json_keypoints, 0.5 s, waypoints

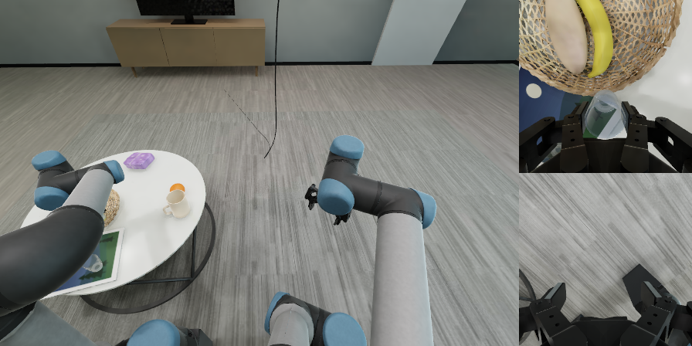R 323 -248 252, -1 -1 -100, -67 -74 1, 85. L 437 619 124, 0 0 -100, 71 -70 0, 38. Camera -90 -20 881, 70 -2 -72, -3 -100 0
{"right": {"points": [323.8, -247.2, 371.7, 357.9, -209.3, 251.1, 287.3, -286.9, 252.3]}, "left": {"points": [438.0, 618.9, 243.9, 458.1, 598.4, 123.8, 416.8, 639.2, 124.0]}}

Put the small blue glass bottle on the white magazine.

{"left": {"points": [355.9, 614.5, 204.1, 362.0, 607.2, 84.1, 347.8, 621.5, 84.2]}}
